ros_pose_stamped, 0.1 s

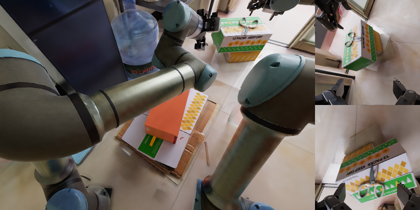R 832 -454 385, 45 -19 -87, 40 92 0, 88. L 683 -175 386, 66 -50 -56, -65 -1 -76, 85. Camera 65 -7 761, 53 7 -85, 6 -100 -4
right_pose: {position: {x: 0.8321, y: -0.4536, z: 0.3853}, orientation: {x: 0.196, y: 0.947, z: -0.050, w: 0.251}}
right_gripper: {position: 0.0876}
left_pose: {position: {x: 0.6830, y: -0.1750, z: 0.3863}, orientation: {x: -0.548, y: 0.693, z: -0.454, w: 0.115}}
left_gripper: {position: 0.0849}

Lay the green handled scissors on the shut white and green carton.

right_pose: {position: {x: 0.8267, y: -0.4528, z: 0.3893}, orientation: {x: 0.196, y: 0.947, z: -0.050, w: 0.251}}
left_pose: {position: {x: 0.6829, y: -0.1748, z: 0.3864}, orientation: {x: -0.548, y: 0.693, z: -0.454, w: 0.116}}
left_gripper: {position: 0.0855}
